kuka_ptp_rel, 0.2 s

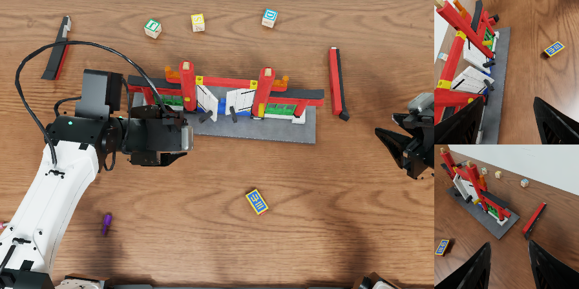R joints -32 73 53 -42 -57 -57, 306 -278 218, 67 55 -50, 64 -77 0, 44. L joints -8 82 57 -39 43 79, 299 98 169, 24 -71 -67, -95 -2 -31, 61. Camera 31 37 885, 33 -1 -94, 1 -100 1

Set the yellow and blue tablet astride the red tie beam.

R: GRIP(44.3)
L: PTP_REL {A1 -6.70, A2 -1.26, A3 -0.73, A4 -0.88, A5 -6.73, A6 1.09}
L: GRIP(62.0)
